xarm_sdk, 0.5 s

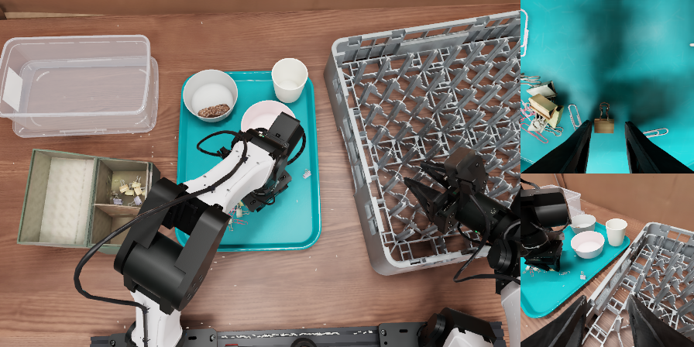R 272 -206 204, 69 60 -40, 65 -76 -1, 39. L 296 58 21, -1 0 -100, 62 -78 0, 32. Camera 61 61 906, 30 0 -95, -3 -100 -1
right.set_servo_cartesian([272.3, -206.2, 203.8, -177.9, -66.4, 38.6])
right.set_gripper_position(356)
left.set_servo_cartesian([296.0, 57.6, 20.6, -179.8, 0.3, 38.5])
left.set_gripper_position(291)

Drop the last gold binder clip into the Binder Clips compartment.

right.set_gripper_position(362)
left.set_servo_cartesian([293.7, 59.1, 19.2, -179.2, 0.7, 37.9])
left.set_gripper_position(239)
